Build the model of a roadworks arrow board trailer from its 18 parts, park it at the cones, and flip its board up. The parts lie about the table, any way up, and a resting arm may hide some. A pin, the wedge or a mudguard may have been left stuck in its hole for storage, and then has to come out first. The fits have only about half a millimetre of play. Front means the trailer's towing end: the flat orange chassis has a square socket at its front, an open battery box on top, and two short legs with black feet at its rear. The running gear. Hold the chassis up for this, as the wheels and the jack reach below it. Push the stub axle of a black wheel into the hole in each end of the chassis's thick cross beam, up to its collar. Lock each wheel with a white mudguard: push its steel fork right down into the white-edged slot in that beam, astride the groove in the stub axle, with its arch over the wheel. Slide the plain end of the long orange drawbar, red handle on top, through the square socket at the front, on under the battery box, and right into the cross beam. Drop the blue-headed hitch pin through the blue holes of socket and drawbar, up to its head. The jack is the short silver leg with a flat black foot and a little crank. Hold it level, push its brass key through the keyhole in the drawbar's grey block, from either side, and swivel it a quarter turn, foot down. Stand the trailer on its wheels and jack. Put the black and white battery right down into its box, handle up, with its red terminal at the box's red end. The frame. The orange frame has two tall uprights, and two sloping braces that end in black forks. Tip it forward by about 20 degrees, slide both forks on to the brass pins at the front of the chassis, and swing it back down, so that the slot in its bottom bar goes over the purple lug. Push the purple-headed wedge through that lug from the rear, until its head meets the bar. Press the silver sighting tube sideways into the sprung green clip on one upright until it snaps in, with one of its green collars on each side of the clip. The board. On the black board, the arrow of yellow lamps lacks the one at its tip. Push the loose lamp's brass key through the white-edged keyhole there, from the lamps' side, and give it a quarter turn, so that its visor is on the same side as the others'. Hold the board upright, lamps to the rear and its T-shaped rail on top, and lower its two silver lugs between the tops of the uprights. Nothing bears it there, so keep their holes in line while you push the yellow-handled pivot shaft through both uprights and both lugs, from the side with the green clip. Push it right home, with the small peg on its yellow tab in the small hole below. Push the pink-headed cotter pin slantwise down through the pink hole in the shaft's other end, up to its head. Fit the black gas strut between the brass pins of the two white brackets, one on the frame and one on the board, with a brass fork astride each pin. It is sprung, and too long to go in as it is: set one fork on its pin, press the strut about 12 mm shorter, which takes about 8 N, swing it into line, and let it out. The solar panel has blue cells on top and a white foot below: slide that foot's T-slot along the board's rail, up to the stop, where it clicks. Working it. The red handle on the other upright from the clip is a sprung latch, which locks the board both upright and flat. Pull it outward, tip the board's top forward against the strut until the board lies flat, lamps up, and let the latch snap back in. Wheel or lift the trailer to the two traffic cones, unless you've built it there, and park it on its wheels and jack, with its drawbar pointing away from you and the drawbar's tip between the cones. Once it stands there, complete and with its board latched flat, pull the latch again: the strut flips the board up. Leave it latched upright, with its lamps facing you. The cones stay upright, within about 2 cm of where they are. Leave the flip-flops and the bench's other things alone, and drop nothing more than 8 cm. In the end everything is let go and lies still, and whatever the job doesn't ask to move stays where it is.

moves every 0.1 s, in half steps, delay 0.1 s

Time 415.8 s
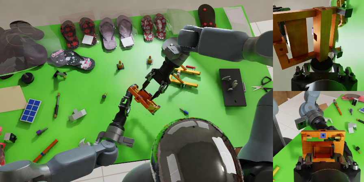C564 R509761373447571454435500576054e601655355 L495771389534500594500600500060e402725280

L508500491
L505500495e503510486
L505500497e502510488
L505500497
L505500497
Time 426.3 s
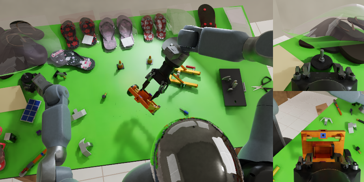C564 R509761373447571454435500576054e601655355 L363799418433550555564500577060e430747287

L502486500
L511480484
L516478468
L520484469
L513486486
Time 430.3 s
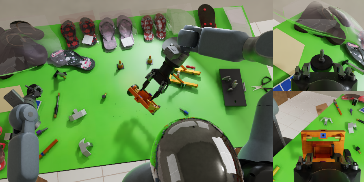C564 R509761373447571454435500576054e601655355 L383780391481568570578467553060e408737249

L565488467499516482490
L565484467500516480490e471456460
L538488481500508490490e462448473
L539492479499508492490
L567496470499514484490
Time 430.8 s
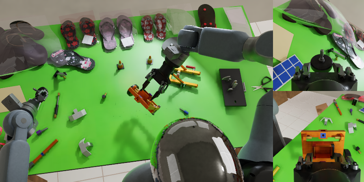C564 R509761373447571454435500576054e601655355 L397776385499570572578456544060e401726240

L569488468499514482490e473450469
L542490479500508490490e467440482
L543494477499510492490
L565498469499514484490
L569490470499514482490e479448482
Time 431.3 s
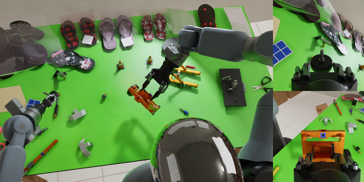C564 R509761373447571454435500576054e601655355 L411773378516568571576446535060e396717234

L542492481498508489490e471438493
L545496478498508491490
L564496471499512486490
L573492469499514482490e483450491
L544492482500508488490e477436502
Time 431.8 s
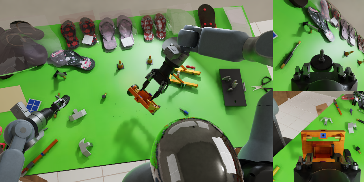C564 R509761373447571454435500576054e601655355 L426769373532565569571435528060e393707232

L543500477498508491490
L562498471499510486490
L573492471499514484490e487458502
L546494482500508488490e483446513
L544498480498508489490
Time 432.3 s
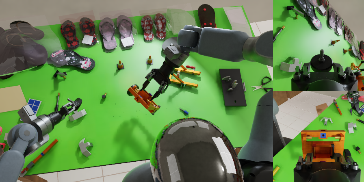C564 R509761373447571454435500576054e601655355 L438767368544561566567429522060e389697232

L562500471497510485490
L573494471499512484490e495482507
L548498481500508490490e492470513
L546500480498508489490
L563494479499510486490
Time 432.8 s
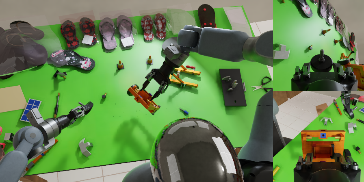C564 R509761373447571454435500576054e601655355 L452766363555556562560422517060e388692234

L574492475499512482490
L548492482500508488490e496496509
L546496484500508490490e496496511
L561494481501512486490
L576494475499512482490
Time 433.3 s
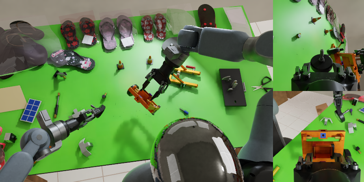C564 R509761373447571454435500576054e601655355 L467764358568548556551415511060e388695235

L547496486500508490490
L548496484500508490490e500512512
L560494483501510486490e501518514
L573496477499512484490
L549496487500508488490
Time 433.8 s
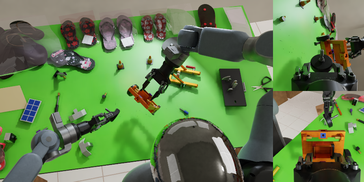C564 R509761373447571454435500576054e601655355 L482762353578540549542409507060e390704237

L549498487500508488490
L562498485499510486490e506528521
L573498479497512481490e507530528
L545498490500508490490
L547502490500508490490
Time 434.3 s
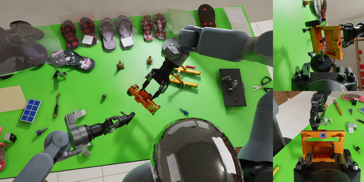C564 R509761373447571454435500576054e601655355 L496762350585530542532405504060e393713241

L561500487499512486490e513536527
L574502483497514481490e514540535
L544502492500508488490
L546506492500508488490
L562510493499512484490e519540538
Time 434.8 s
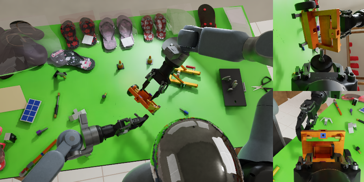C564 R509761373447571454435500576054e601655355 L510762347592520534521402500060e397722247

L575510490497514481490e523544549
L543510498500508490490
L542512502500508488490
L550518503499510486490e525534549
L552522504497510485490e522528557
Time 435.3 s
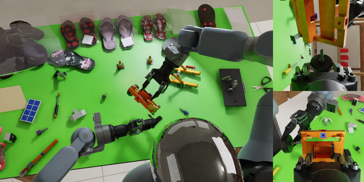C564 R509761373447571454435500576054e601655355 L525763346597506524506400499060e402731255

L537520507498508489490
L526514503499506494490
L507516505
L498518512498502498490e491486537
L496518511e488478543
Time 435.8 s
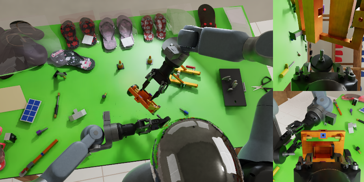C564 R509761373447571454435500576054e601655355 L530767348598500519500400499060e406735264

L494518509
L497514507
L499512506e495486528
L499510504500500498490e491480535
L497512506
